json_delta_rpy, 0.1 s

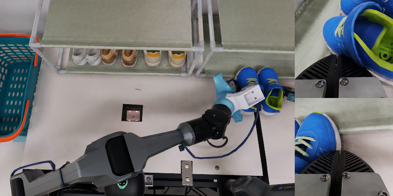R 326 -484 186, 56 30 -77, 8 -95 -31, 0. L 336 -311 188, 65 -51 -57, -76 -50 -42, 0. Camera 88 -18 846, 29 0 -96, 3 -100 0

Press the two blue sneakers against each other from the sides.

{"right": {"position": {"x": 0.0, "y": 0.2, "z": 0.4}}}
